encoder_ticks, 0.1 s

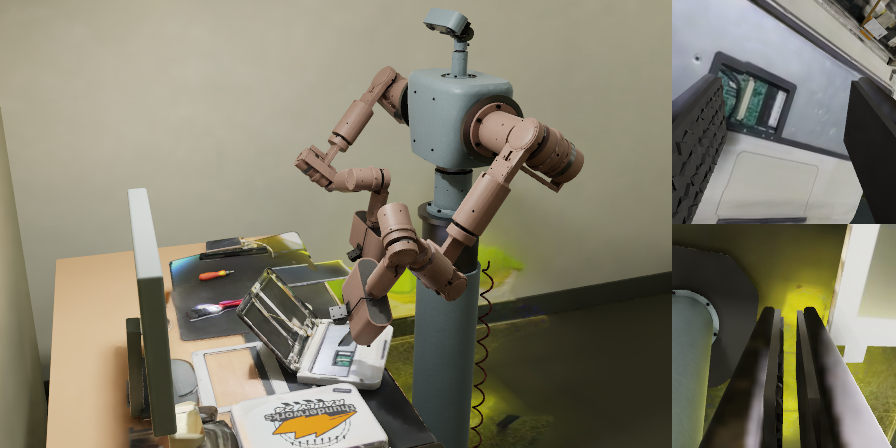R joints -47 102 10 -93 37 120 79, 217 -115 2, 10 -22 -97, 17 -96 24, 4. L joints -123 -93 68 -102 -32 131 -2, 446 356 110, 13 -61 -78, -9 -79 60, 43. Camera 938 1679 873, -32 -88 -34, -94 34 0
1514,3204,2166,994,2467,3418,2950,4,652,988,2817,887,1682,3535,2030,43

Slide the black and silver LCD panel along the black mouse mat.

1513,3204,2159,990,2465,3421,2953,4,652,988,2817,887,1682,3535,2030,42
